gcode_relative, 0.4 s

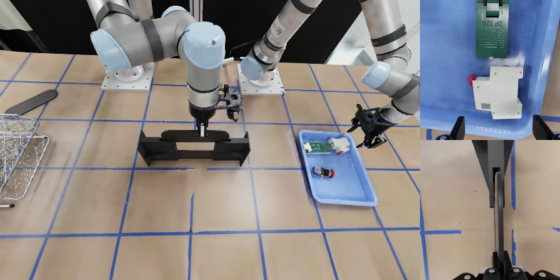R 504 28 214, 0 0 -100, 100 0 0, 7. L 442 695 81, 0 0 -100, -100 -8 0, 76. Camera 818 20 709, -50 6 -87, 2 100 6

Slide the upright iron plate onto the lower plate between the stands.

T1 G91 G1 X0.3 Y-0.1 Z-0.5 A0.0 B0.0 C0.0 S0.0
T2 G91 G1 X2.0 Y-13.4 Z-25.4 A0.0 B0.0 C0.0 S75.2
